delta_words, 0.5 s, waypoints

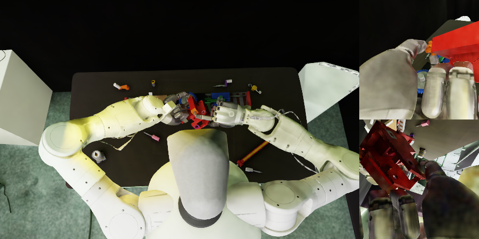R 82 1032 353, -70 70 16, 64 71 -28, 38, tips -34 -73 201, -31 -119 201, -15 -76 99, 4 -80 92, 22 -87 79. L 26 1040 449, 78 -2 63, 32 87 -38, 15, tips -31 92 191, -30 113 190, -12 79 97, 5 80 91, 24 86 80. Camera 1301, -1 95 32, 100 1 0

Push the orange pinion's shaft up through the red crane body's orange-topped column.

R right 0 tipaway 0 close 13t500500500i500500500m500500500r500500500 L left 7 up 2 near 1 tipaway 0 open 14t497495503i498506503m500500500
